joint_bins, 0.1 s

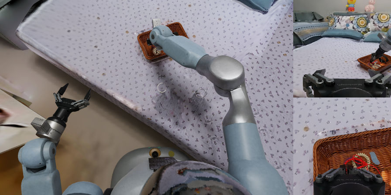R joints 25 86 -79 39 127 -33 31, 783 -23 51, 52 7 -85, 14 -99 0, 5. L joints 94 -61 -71 -135 -42 34 23, 419 318 264, 92 -29 -26, -29 -96 3, 104. Camera 123 46 926, 33 -2 -94, -5 -100 0

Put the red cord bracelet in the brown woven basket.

127 129 127 125 127 128 126 0 128 128 128 128 128 128 128 255
